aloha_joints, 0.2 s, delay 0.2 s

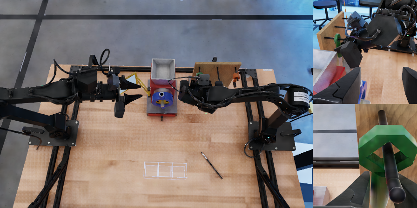R joints -13 95 60 -31 61 64, 220 -159 168, 90 0 -44, 0 -100 -1, 15. L joints 12 60 52 -6 0 -1, 67 92 325, 18 -95 -26, -98 -19 1, 33. Camera -308 19 1022, 43 1 -91, 2 -100 0
[0.202, 1.046, 0.908, -0.113, 0.004, -0.022, 0.41, -0.221, 1.659, 1.056, -0.549, 1.056, 1.112, 0.19]

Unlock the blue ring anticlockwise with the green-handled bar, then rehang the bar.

[0.202, 1.046, 0.908, -0.113, 0.004, -0.022, 0.42, -0.229, 1.661, 1.039, -0.512, 1.052, 1.097, 0.00]
